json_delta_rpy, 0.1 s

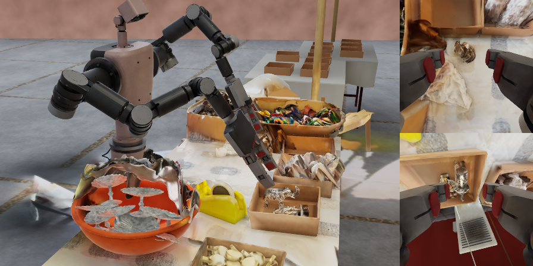R 676 -166 127, 52 24 -82, -8 97 23, 90. L 522 259 126, 47 2 -88, 4 -100 0, 106. Camera 951 -1677 846, -32 88 -34, 94 34 0

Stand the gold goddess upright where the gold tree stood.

{"right": {"position": {"x": -0.1, "y": 0.6, "z": 5.3}, "grip": 1.00}}
